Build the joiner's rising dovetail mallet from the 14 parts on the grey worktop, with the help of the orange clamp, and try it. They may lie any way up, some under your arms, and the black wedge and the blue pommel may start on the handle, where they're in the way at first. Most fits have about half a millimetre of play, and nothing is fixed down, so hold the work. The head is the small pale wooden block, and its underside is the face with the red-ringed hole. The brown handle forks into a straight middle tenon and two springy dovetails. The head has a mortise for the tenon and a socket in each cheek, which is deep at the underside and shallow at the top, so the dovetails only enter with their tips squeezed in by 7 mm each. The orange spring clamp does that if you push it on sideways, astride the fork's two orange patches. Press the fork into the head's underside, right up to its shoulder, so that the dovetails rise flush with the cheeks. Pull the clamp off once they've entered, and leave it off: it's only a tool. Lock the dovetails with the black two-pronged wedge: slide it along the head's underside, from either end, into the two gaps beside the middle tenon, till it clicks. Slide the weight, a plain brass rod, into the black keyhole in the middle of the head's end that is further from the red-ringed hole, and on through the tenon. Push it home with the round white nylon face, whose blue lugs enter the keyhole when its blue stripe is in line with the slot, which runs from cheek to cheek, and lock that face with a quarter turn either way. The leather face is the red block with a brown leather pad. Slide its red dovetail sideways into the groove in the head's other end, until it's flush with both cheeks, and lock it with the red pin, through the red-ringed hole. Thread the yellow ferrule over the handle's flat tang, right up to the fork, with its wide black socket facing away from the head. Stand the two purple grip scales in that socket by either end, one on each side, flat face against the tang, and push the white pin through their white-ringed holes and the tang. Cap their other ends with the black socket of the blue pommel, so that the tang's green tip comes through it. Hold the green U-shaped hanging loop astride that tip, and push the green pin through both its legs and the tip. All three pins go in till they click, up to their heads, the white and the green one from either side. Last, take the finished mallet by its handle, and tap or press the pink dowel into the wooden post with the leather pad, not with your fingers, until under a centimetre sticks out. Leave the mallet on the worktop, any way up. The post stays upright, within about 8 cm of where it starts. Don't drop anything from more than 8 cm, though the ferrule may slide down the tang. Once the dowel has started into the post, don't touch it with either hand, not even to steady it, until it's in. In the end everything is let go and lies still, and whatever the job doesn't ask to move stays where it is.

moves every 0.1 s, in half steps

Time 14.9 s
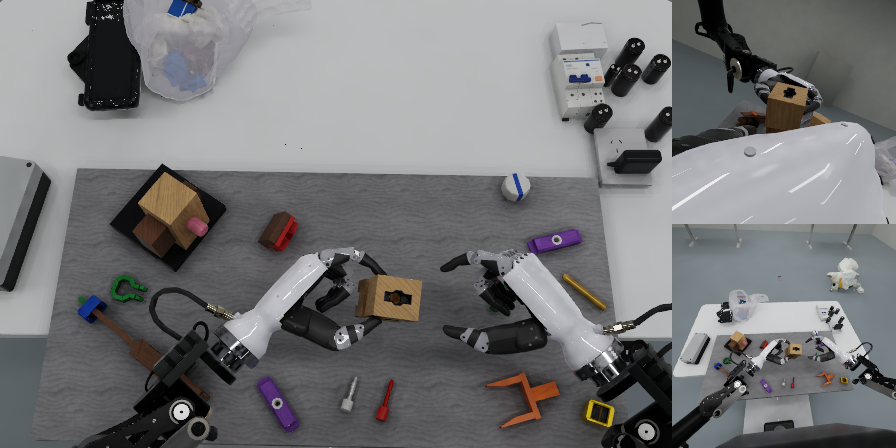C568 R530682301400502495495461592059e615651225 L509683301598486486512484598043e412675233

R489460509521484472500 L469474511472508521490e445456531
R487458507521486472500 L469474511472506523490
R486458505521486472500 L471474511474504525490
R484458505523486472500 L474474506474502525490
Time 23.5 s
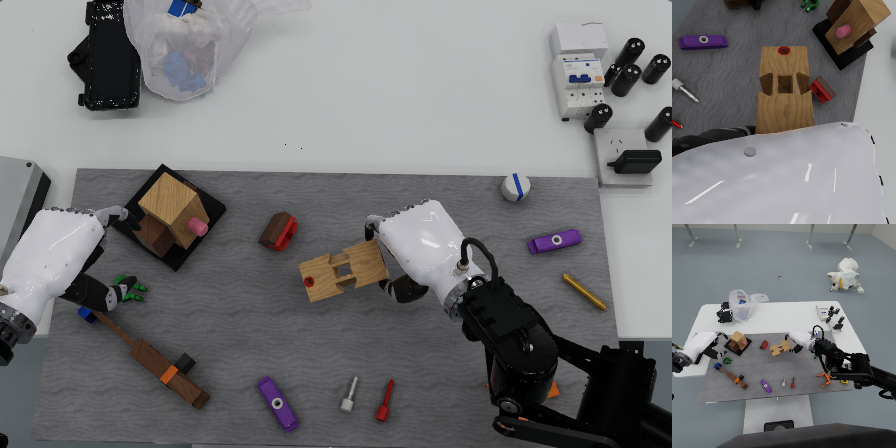C568 R513702318435576505473471592050e595664250 L439685315566572522509464593052e383612240

R509556515473524515490 L436538506528502521500e482552476
R510556517475524514490e471540487 L423554495522498522500
R509560515473524515490e467540487 L423560489522498522500
R507560511473522515490 L424566483518496522500
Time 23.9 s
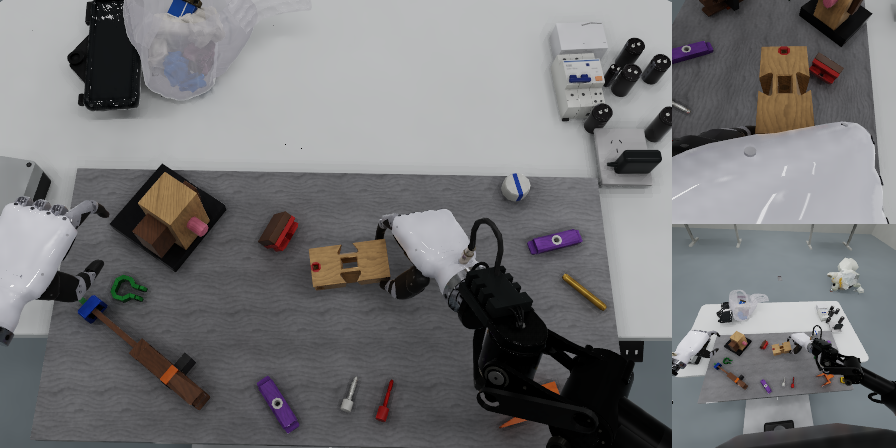C568 R515714322428570503491487599050e590670248 L427687319555574539519443580052e380623234

R505536508485514507490 L443566475505496514500
R503530508488510505490 L471554473492494503500
R501532508489510507490 L495520486
R503532506489510507490 Le499514484
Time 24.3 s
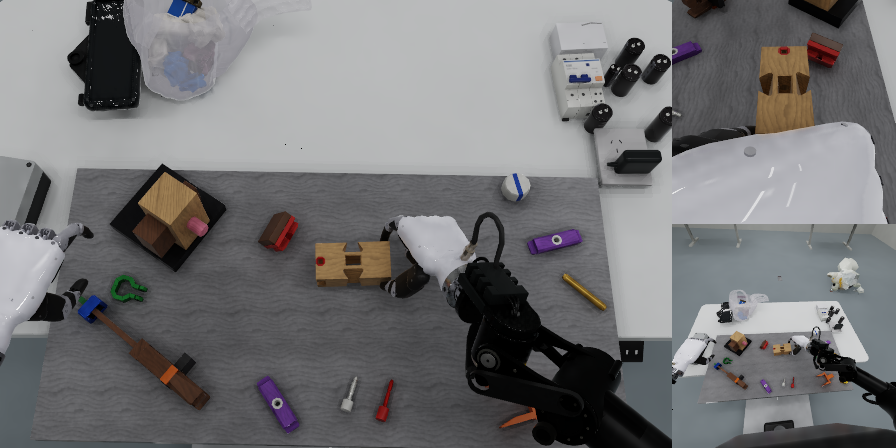C568 R516721323426567502500497600050e586672248 L422694317551576540519444580052e379630228

R500526502490508505490 Le498518480
R500522502496504502490 L499518488
R498518500 L501510494
R498516498e489514489
